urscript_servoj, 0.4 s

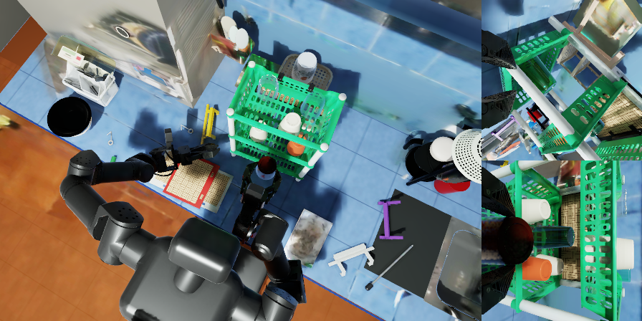R joints -12 -13 33 -149 -66 64 -83, 422 -33 344, 92 8 -38, 9 -100 0, 68. L joints -33 68 -84 -95 105 -24 -34, 450 199 133, 67 -73 -13, -45 -54 71, 33. Camera 124 -81 1435, 24 12 -96, 46 -89 0
servoj([-0.2037, -0.2225, 0.5694, -2.5965, -1.1529, 1.1088, -1.4556]) # right
rq_move(71) # right
servoj([-0.5727, 1.1903, -1.4738, -1.6554, 1.8295, -0.4232, -0.5893]) # left
rq_move(167) # left

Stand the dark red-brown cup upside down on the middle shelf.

servoj([-0.2084, -0.2163, 0.5694, -2.5957, -1.1589, 1.1143, -1.4613]) # right
rq_move(180) # right
servoj([-0.6878, 1.3071, -1.4241, -1.7783, 2.0214, -0.1815, -0.1695]) # left
rq_move(169) # left
